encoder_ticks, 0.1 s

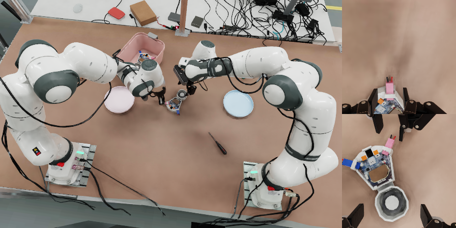R joints 25 36 18 -104 12 140 -93, 455 -50 64, -18 26 -95, 84 55 -1, 89. L joints -41 24 -8 -126 -2 158 -150, 374 61 61, 4 -15 -99, 98 21 0, 44. Camera -184 -28 1122, 41 3 -91, 10 -99 2
2332,2458,2254,859,2180,3643,990,89,1576,2324,1958,618,2023,3848,342,44

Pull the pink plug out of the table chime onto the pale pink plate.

2338,2485,2254,846,2174,3689,990,89,1568,2362,1963,622,2023,3881,341,44
